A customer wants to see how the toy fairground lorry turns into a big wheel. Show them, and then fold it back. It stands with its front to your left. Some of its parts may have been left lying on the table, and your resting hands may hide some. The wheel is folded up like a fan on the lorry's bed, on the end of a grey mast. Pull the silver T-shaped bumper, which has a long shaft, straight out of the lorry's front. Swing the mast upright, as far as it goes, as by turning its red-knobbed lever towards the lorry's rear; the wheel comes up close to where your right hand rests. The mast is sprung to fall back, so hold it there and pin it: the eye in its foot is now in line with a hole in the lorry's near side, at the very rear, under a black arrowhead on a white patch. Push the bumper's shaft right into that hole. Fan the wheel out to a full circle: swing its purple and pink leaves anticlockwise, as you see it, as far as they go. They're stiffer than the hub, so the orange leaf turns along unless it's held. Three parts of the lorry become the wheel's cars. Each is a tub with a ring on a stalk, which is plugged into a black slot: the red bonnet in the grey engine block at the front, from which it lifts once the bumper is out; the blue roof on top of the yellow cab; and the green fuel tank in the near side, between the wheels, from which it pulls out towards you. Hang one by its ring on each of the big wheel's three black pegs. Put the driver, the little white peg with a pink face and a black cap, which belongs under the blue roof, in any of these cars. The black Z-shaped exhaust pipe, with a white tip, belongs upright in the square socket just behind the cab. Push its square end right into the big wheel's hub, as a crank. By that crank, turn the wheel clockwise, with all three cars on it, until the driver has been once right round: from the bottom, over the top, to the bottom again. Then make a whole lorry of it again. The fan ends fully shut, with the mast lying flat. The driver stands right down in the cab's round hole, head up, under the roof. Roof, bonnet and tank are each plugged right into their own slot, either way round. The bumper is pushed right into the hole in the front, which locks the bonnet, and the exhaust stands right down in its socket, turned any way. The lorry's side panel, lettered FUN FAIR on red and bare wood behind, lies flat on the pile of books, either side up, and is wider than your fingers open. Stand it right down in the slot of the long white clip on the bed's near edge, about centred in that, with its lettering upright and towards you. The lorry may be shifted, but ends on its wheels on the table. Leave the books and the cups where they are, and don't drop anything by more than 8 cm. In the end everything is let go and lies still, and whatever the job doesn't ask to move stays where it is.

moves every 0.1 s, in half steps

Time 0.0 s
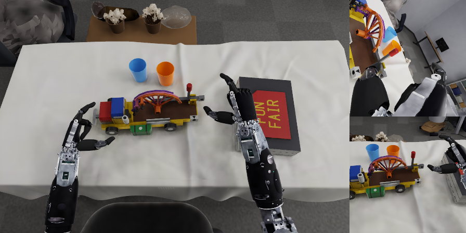C565 R532646338436519574536422551099e571671246 L446661321587488547452460578105e420679228

R509498491 L495506507497502504491
R516496484 L491512511493502509491
R522496481 L488512516493502509500
R523496479 L488512516493502509500
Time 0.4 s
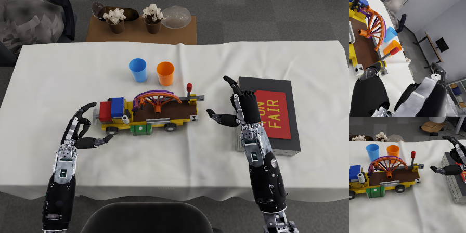C565 R534646335436519574536422551099e573672243 L445664323589494546456461581099e418678230

R523496479 L488512516491502509500
R516498486 L491508511495502507500
R516498486498502500500 L493506507497502506500
R520496481 L493506507495502509500
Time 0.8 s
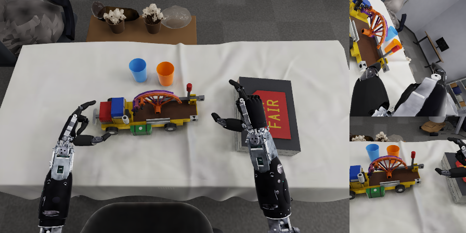C565 R538645332436519574536422551099e575672239 L443665325589501545459462583099e416677232

R523496479 L491506507493502509500
R523498479 L491504507493502507500
R523498479 L491506509495502507500
R521496479500502498500 L491506509495502509500
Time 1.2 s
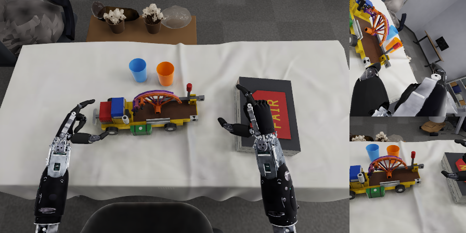C565 R542644327436519575536422551099e577672235 L441667327590508544462464585099e414675234

R521496479 L493506507495504509500
R518496483 L493504507495502507500
R520496483 L493502507495502507495
R522496481498502500500 L493502505495502507495
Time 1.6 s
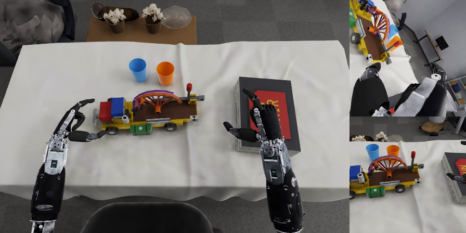C565 R546643324437520575536422551099e579672231 L439668328590515542465466587095e412674236

R523498479 L491502505493502507500
R521496479 L491504505493502509500
R521496479 L493504505495502509500
R521496479 L493504505495502509500
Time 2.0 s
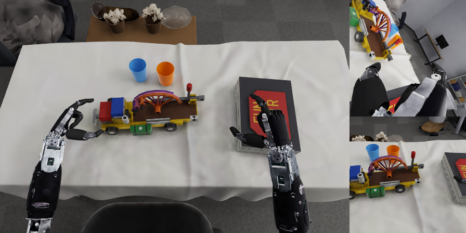C565 R550643319437520575537423552099e581671226 L437669329589522539468468589094e410672237

R521496479500502498500 L491502507493502509500
R518496483 L493502505495502507500
R518498483 L493502505497502506500
R521496479498502500500 L493504505495502507500
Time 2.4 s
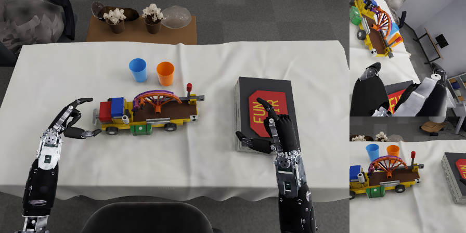C565 R554642316438521576537423552099e582671222 L436670330589528537471470591094e408670238

R523496479 L493502505493502507500
R521496479 L492502503493502509500
R521496479 L491502505495502509500
R521496479 L491502505495502507500
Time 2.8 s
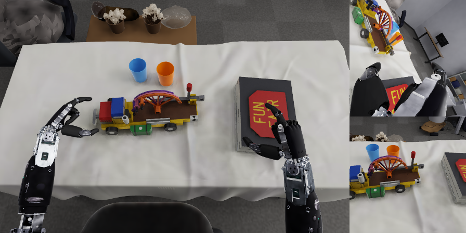C565 R558641311438521576537423552099e584670218 L434670331587534535474472593094e406668240

R521496479 L493502505493502507500
R518498483 L494500503495502507500
R518498483500502500500 L493500505495502509495
R519496479 L489504506491504511495
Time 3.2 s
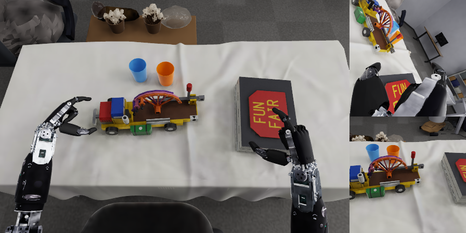C565 R562641308439521576538423552099e584668214 L432671332586541531477476594090e404666241

R521496479 L487502506492504513500
R520496481498502498500 L489502506491502511500
R518496481 L491502505493502509500
R514498486 L493502505495502509500
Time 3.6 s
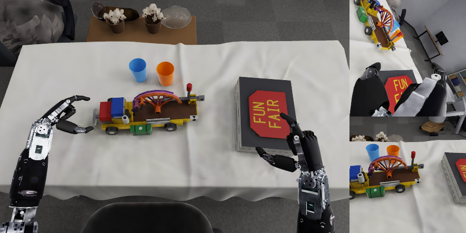C565 R565640304439522576538424552099e585667210 L430672333583549527481479596089e402663244

R507500493 L489502506492504513500
L487504506488504516500
L485504506488504516500
L489504506489502512500e478470513
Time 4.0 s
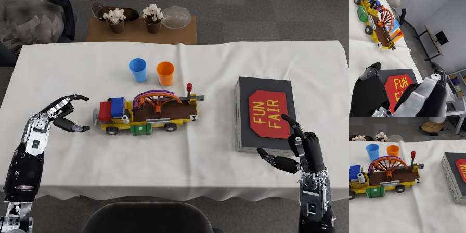C565 R566640303440522577538424552099e585667209 L428673334578559520485486598089e400660247

L491504505492502513500e478466513
L491506505490504515500
L493504505490504513500
L493504505491502511500
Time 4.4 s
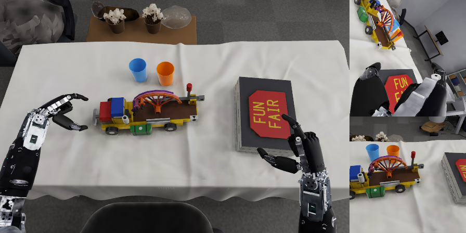C565 R566640303440522577538423552099e585667209 L426674334572568514489492599089e397655249

L495504505493502509500
L499504504495502507500e489476510
L501506504497502506500e487476510
L500506502497502506500
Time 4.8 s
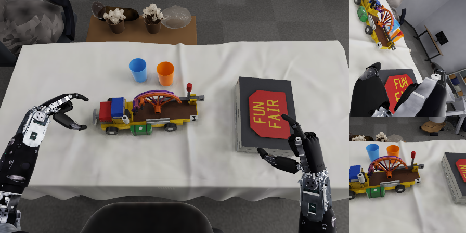C565 R566640303440522577538423552099e585667209 L425676335569572510491495599089e396651251

L504506501497502504500
L503508504495500505500
L503508504495500505500
Re508494497 L504508501497502504500e495482509
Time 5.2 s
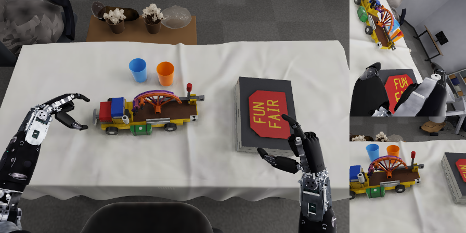C565 R566640303440522577538423552099e585667209 L426677335567574507491498600088e396650253

Re510492497 L504508501497502506500e493480509
L501506504495502509500
L503502504
hold
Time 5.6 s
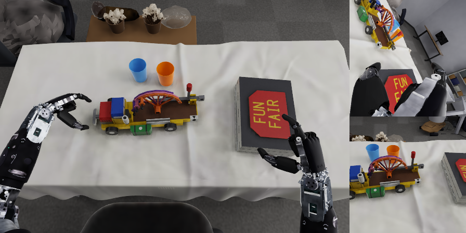C565 R566640303440522577538423552099e586666209 L426678336564577505493500600088e395648254

hold
hold
hold
L506512497
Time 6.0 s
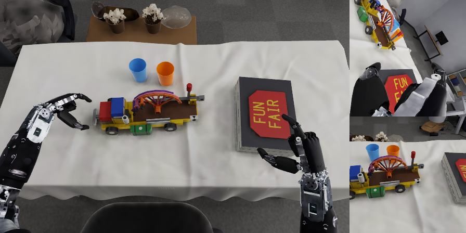C565 R566640303440522577538423552099e586666208 L427679336564577505493500600088e396648254

L512522496498498498500
L510518497
L510516499
L514520500
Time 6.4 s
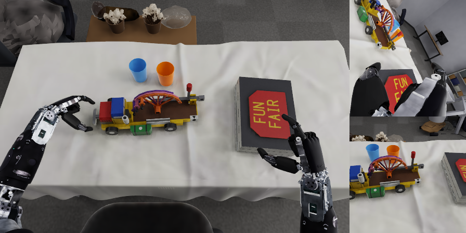C565 R566640303440522577538423552099e586666208 L429682336564577505492501600088e397650254

L512518500
L506508499500500500460e496492503
L500502500500500500460e494490501
L496498501500500502460
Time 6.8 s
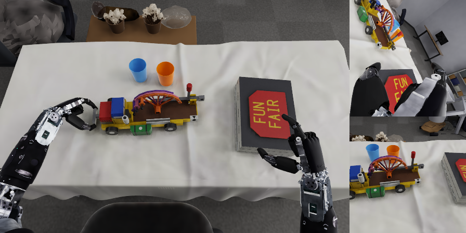C565 R566640303440522577538423552099e586666208 L430684335564577504492502600059e397649255

L498498500502500500460
L498498500502500500460
L498498502502500500460
L486498500
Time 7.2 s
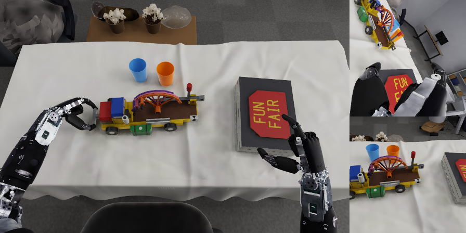C565 R566640303440522577538423552099e586666208 L430684335564577504492501600059e397649255

L476498499
L469498498
L471500498
L471500498
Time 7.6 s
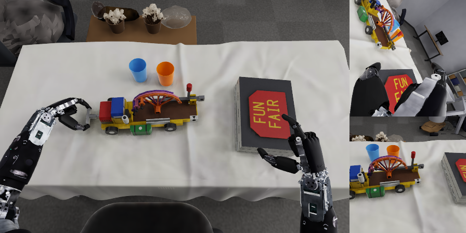C565 R566640303440522577538423552099e586666208 L424684335564577504492501600059e395648254

L471500498
L473500498
L475500497
L477500497e490484499
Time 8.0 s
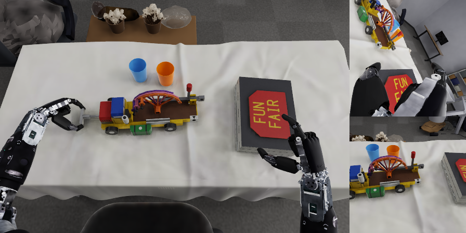C565 R566640303440522577538423552099e586666208 L419684335564576505492501600059e394647253

L479500497e490484501
L482500498
L484500498
L486500498
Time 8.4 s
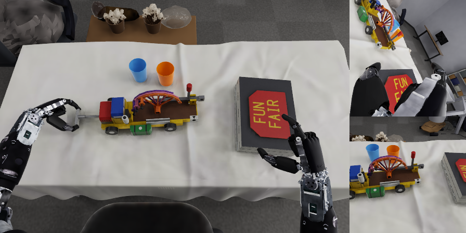C565 R566640303440522577538423552099e586666208 L415684334564577505492501600059e393645253

L488500498
L490500499
L490500499
L492500499
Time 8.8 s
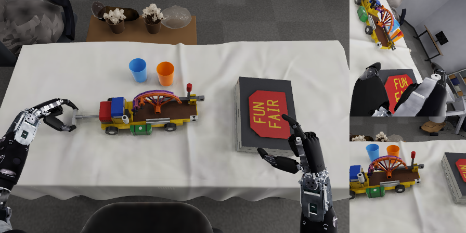C565 R566640303440522577538423552099e586666208 L413684334564577505492501600059e393644253

L492500499
L492500499
L492500497e494488503
L492500497e494486503
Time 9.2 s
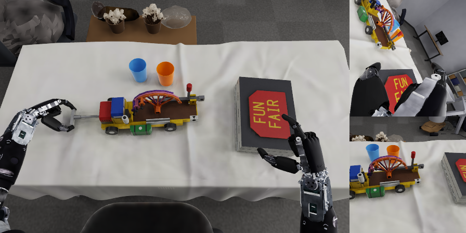C565 R566640303440522577538423552099e586666208 L411684334564576505492501600059e393643254

L488500500
L490500499
L492500499
L492502499
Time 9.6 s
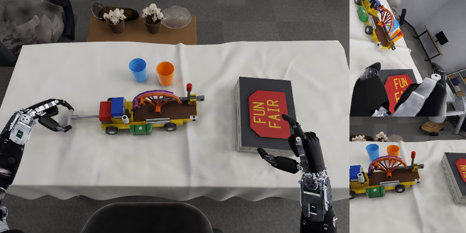C565 R566640303440522577538423552099e586666208 L409684334564577505492501600059e392642254

L492500499
L494500499
hold
hold
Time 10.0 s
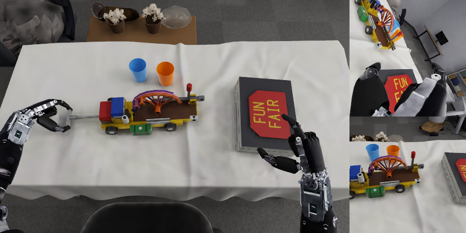C565 R566640303440522577538423552099e586666208 L408684334564577505492501600059e392642253

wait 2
L498498488500502498490
L495496476500504498490
L490498471500504498490
L490496471499504496490
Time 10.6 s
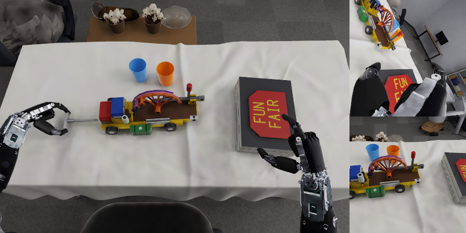C565 R566640303440522577538423552099e586666208 L407683330566575503494501600059e390641250

L492496471499506496490
L496500482
L504500483
L513494478498504498490
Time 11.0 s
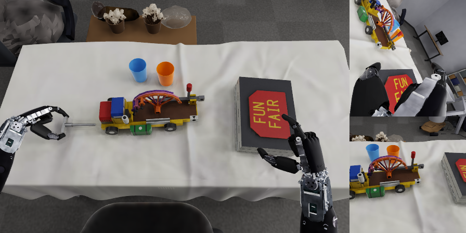C565 R566640303440522577538423552099e586666208 L407682325567574501497501600059e388640247

L515494474498504498490
L515494476500504498490
L513496476500504498490e488482484
L513494476499504496490e488480485
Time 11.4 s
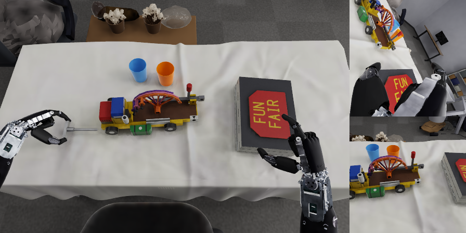C565 R566640303440522577538423552099e586666208 L410680321569573499500501600059e385638243

L515494474498506498490
L511498480
L514500486
L520498485500502498490
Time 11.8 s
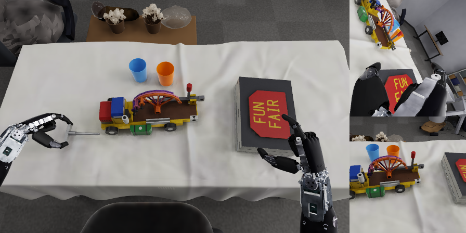C565 R566640303440522577538423552099e586666208 L413679317569572497503501600059e384636241

L524496485
L524496485498502500490
L524496483498504498490
L524496483
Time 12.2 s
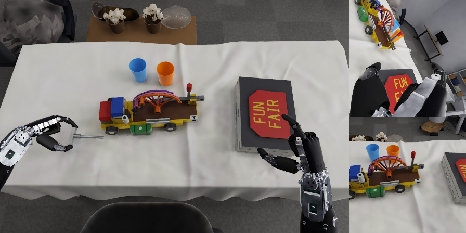C565 R566640303440522577538423552099e586666208 L418678314570571495505502600059e383635239

L524496485500502500490
L518498487
L519500489498502498490
L525498489
